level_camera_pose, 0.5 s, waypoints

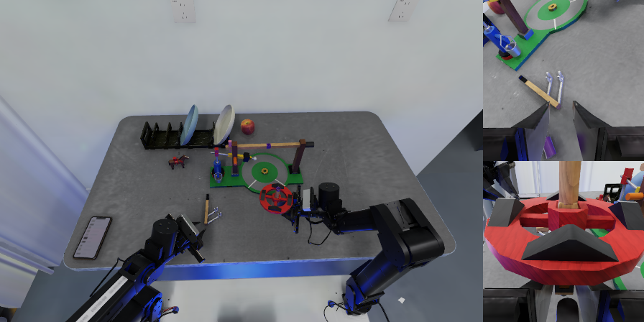R 124 742 400, -95 24 20, 20 0 98, 20. L -129 735 318, 44 60 67, 64 31 -70, 25. Camera 832, 1 78 63, 100 -1 0
R531685350405524520520500598020 L468684330544560567564531430025

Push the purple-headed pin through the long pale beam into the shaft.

R531685350405524520520500598000 L454686325520585549589505455026
